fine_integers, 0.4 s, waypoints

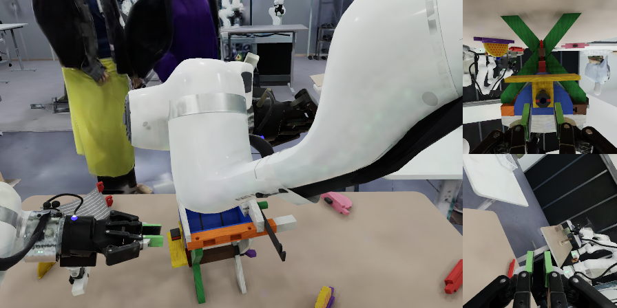R 502 -169 347, 49 -85 -19, -43 -42 80, 16. L 435 140 138, 28 -93 -23, 96 29 -2, 32. Camera -90 -28 567, 90 3 -44, 3 -100 -2
50169,-16909,34719,18316,-869,8170,1584,43535,14032,13812,11206,15315,-9114,3172

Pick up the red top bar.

52369,-29637,27208,20011,-4008,4635,1545,43520,14053,13791,11204,15315,-9111,3112
